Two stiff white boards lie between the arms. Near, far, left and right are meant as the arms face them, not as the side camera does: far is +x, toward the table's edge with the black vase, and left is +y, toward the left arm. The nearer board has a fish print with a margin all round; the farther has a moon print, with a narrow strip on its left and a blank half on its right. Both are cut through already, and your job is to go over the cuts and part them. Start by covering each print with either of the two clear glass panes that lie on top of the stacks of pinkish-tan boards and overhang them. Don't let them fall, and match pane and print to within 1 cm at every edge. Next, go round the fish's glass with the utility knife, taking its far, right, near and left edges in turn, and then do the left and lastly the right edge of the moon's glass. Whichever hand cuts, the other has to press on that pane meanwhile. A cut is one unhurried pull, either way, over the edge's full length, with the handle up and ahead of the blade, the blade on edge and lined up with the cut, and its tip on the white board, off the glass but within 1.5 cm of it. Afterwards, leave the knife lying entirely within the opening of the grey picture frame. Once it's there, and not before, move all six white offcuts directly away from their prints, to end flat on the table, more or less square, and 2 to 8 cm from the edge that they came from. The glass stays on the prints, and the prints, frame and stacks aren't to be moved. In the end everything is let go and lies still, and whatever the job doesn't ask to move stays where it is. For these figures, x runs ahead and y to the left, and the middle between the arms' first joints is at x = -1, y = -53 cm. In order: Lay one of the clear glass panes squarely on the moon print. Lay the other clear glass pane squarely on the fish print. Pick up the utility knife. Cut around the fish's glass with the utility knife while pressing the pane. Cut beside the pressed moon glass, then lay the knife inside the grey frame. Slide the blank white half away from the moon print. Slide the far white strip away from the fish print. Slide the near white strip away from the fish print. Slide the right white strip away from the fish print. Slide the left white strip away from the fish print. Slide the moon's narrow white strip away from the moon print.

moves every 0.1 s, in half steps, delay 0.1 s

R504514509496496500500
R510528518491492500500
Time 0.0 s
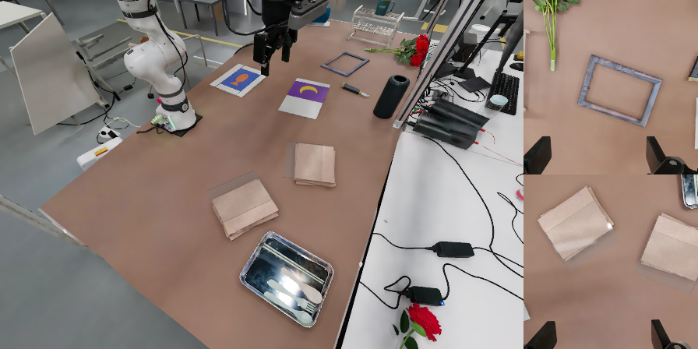C553 R510581401499600501437501422088e413526468 L655573630502600499458499409088e556526693

R522568541478482501489
R527600562466474502489
R527626586453466503480
R521638602449464503489
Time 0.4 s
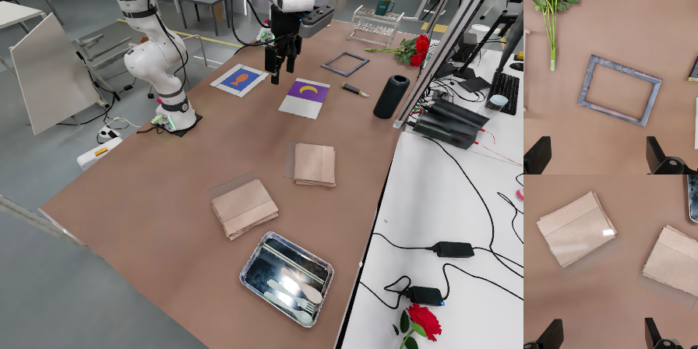C553 R517591404500600492444494417077e413526470 L655573630502600499458499409088e556526693

R514640607446462502482
R510638603445462500490
R509636596446462502484
R514634592445462504492
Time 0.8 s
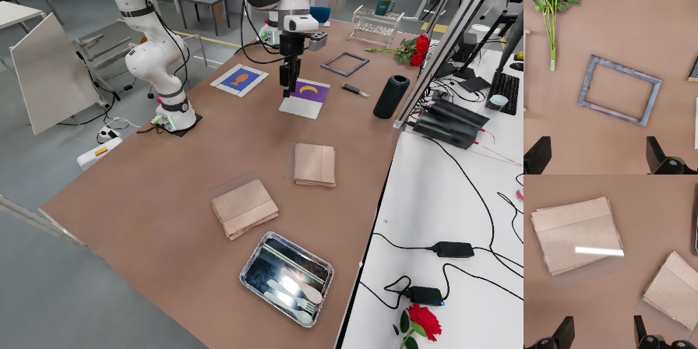C553 R525614420502594467463470412059e411525476 L655573630502600499458499409088e556526693

R520632590444460507487
R533636590445460509494
R546642591447458512490
R554648590445460515495
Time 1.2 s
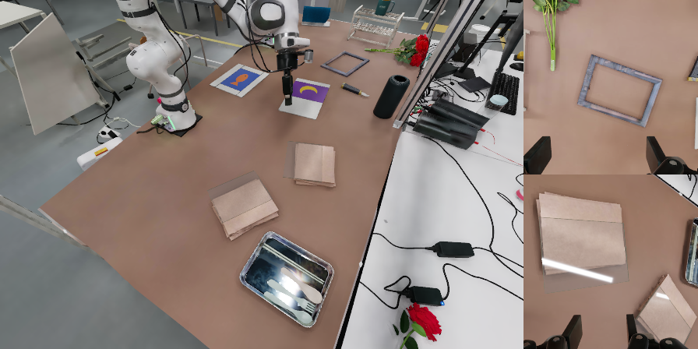C553 R527634434508580441483442420045e417526478 L655573630502600499458499409088e556526693

R556648583446462517492
R557644576446466517500
R556630552451472513495
R551620532455476507500
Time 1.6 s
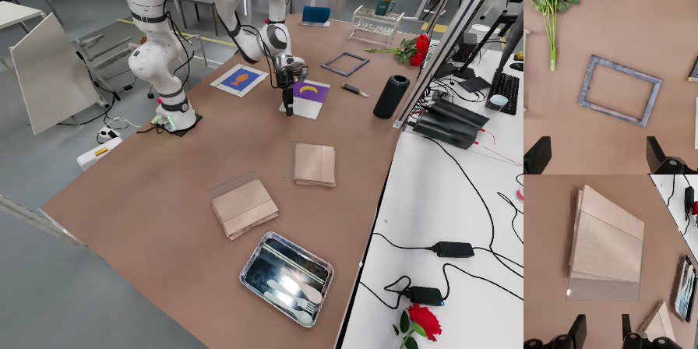C553 R532657448515562423505422438037e436534476 L655573630502600499458499409088e556526693

R540606502463484501500
R528594479470490496500
R521576467475494493500
R515560465481496491500
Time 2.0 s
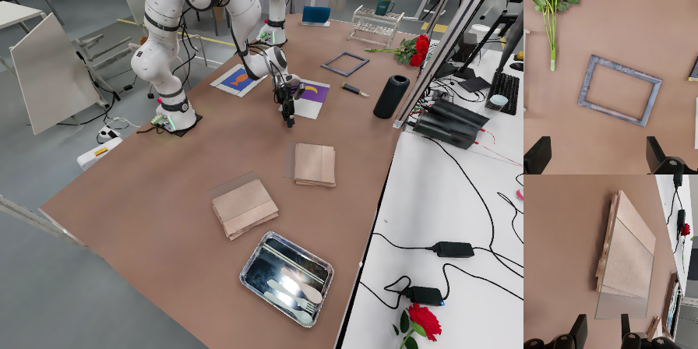C553 R535675450521548415513412453036e453547477 L655573630502600499458499409088e556526693

R513542470485498491500
R512528477490498493500
R513512485493498494500
R513504490495498493500
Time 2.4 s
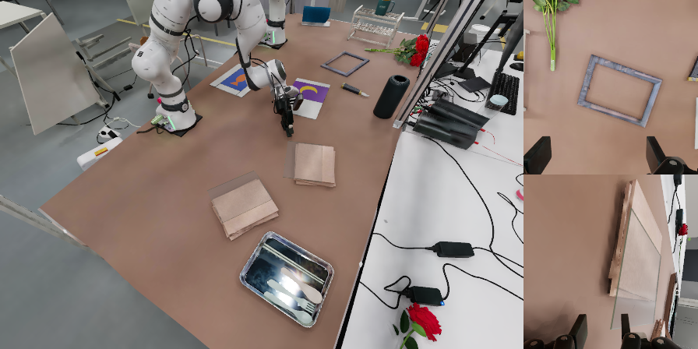C553 R534683446521544413513410458036e460554476 L655573630502600499458499409088e556526693

R515496494495498493500
R514494496495498493500
R512494497495496493500
R512494497495496493500
R510494498495498493500
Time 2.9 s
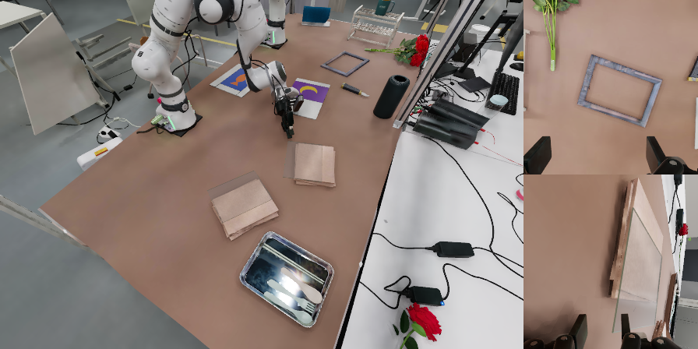C553 R535684445521543413513410458036e460555476 L655573630502600499458499409088e556526693

R510494498495498493500
R508496499496498495500
R506496499
R504498498
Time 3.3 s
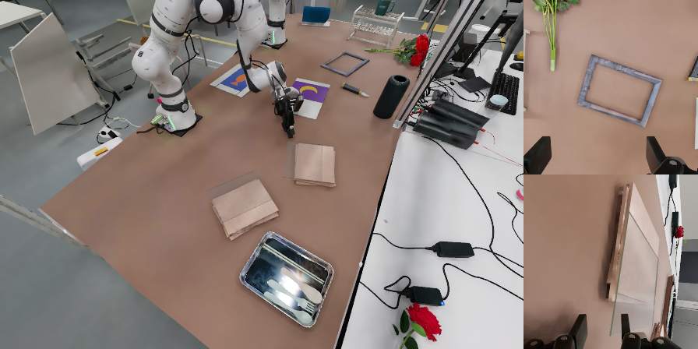C553 R536684445523542412511409460036e460555476 L655573630502600499458499409088e556526693

hold
hold
hold
hold
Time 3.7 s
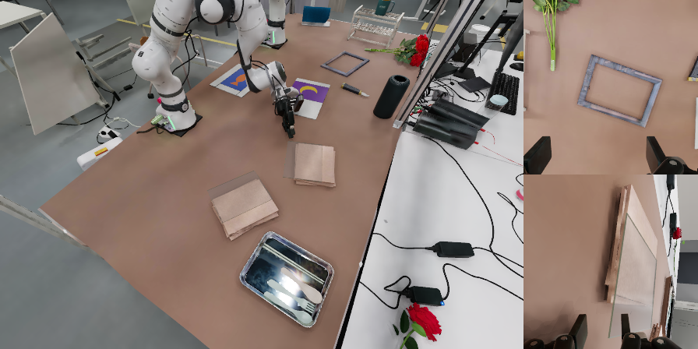C553 R536683444524541412511409461036e461555477 L655573630502600499458499409088e556526693

hold
R498502495
R497504488
R495506474
R491508465
R488506457
R484506454
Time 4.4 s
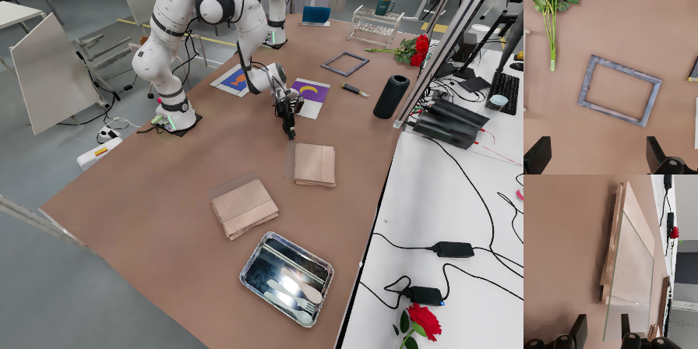C553 R536683441524539411511408462036e461556476 L655573630502600499458499409088e556526693

R481506456
R479504457
R477502468507498501500
R479500477
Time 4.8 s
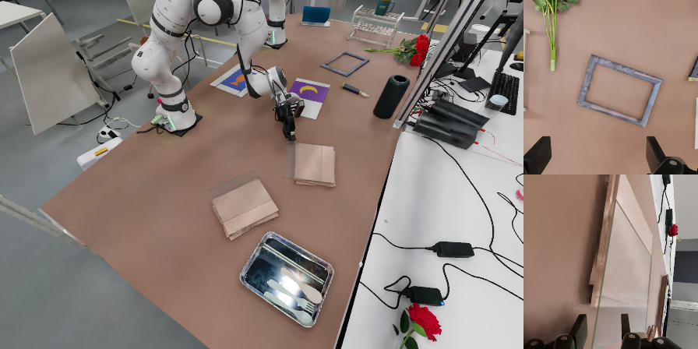C553 R536684434523539411510408463036e461556474 L655573630502600499458499409088e556526693

R480498489
R481494495
R482494499
R480494500
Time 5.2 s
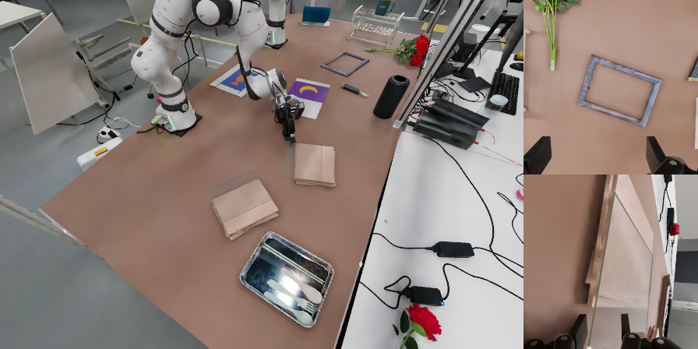C553 R536685432524539411510408462036e461556472 L655573630502600499458499409088e556526693

R480494500
R480494500
R482494499
R485492500
R491492500
R498490501
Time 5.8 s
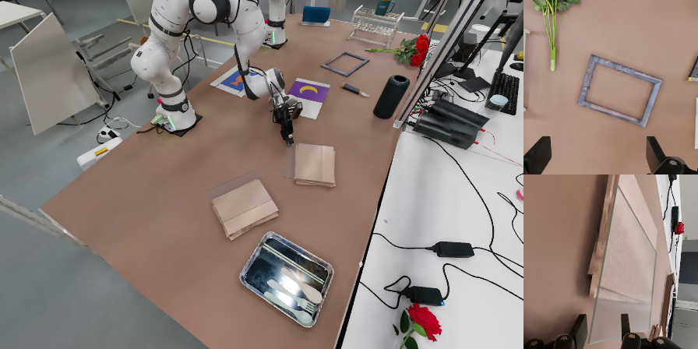C553 R533685432524542412511409460036e459554472 L655573630502600499458499409088e556526693

R503492503
R506496504
R506500504
R505502502
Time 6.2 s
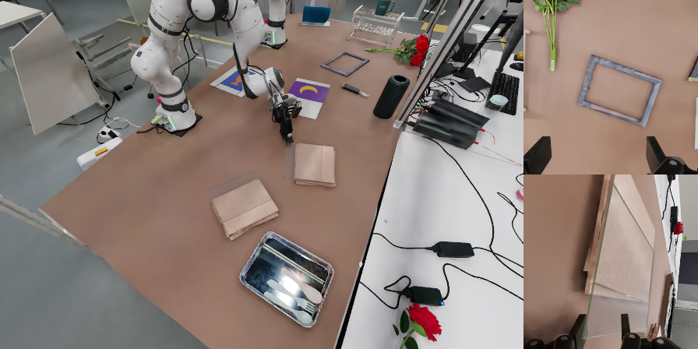C553 R533684432524542412511409460036e458553472 L655573630502600499458499409088e556526693

R504502500
R504502498
R504500498
R504502498
R504500498
R504500498
R504502498
R504502498
R504502498
R504502498
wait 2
R500504500
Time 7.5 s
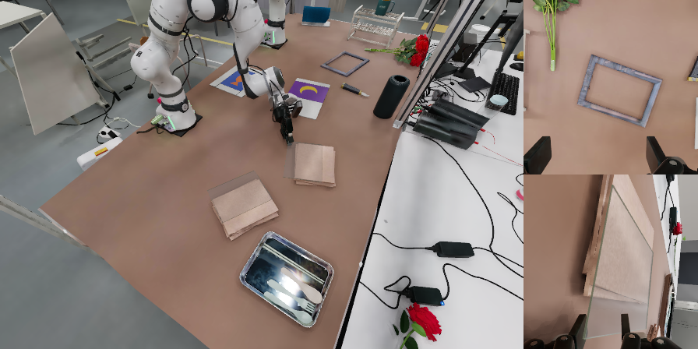C553 R533683432524542412511409460036e458553472 L655573630502600499458499409088e556526693

R500506500
R500506500
R500504500
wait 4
R499502503500500500464
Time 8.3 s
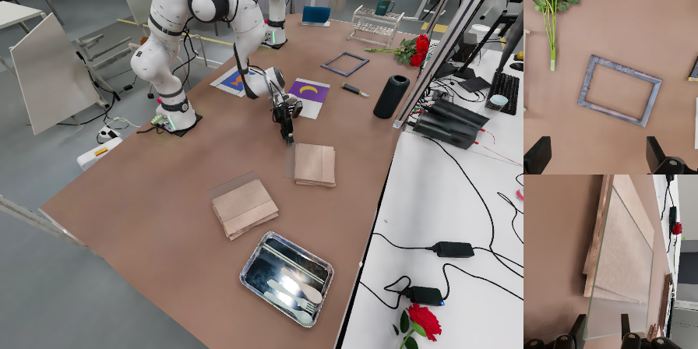C553 R534684432524541412511409460036e459553472 L655573630502600499458499409088e556526693

R500502500500500500464
R500502500500500500464
R500500500500500500480
R501500502500500500489
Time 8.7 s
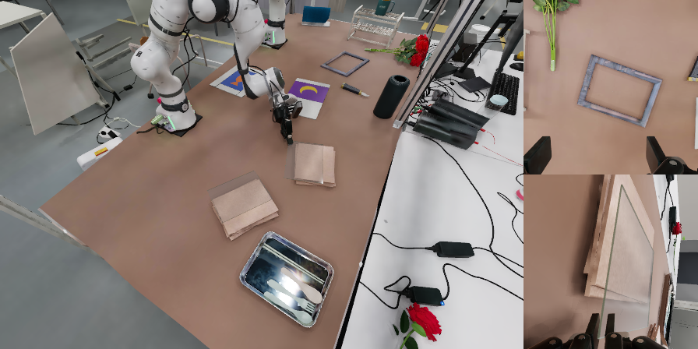C553 R533684432524541412511409461011e459553472 L655573630502600499458499409088e556526693

R499502503500500500489
R499504503500500500489
R499504503
R499504503
R499504503
R499504503
R499496503
R498488501
R499468498
R501446497497500499490
R499418494
R499394492496498500490
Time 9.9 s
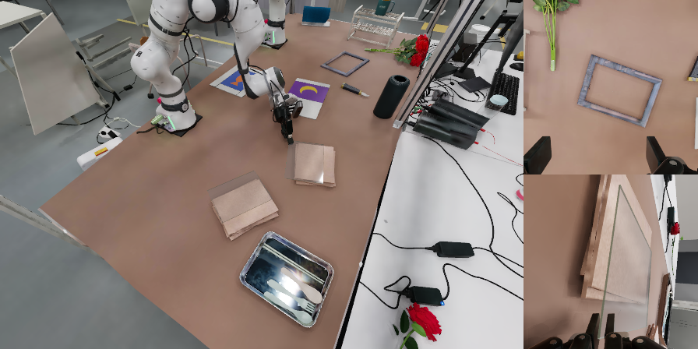C553 R534682432524540412510408461010e458553472 L655573630502600499458499409088e556526693

R495372489494500501490
R485360487492500501491
R479366503495496502493
R475376518497492503495
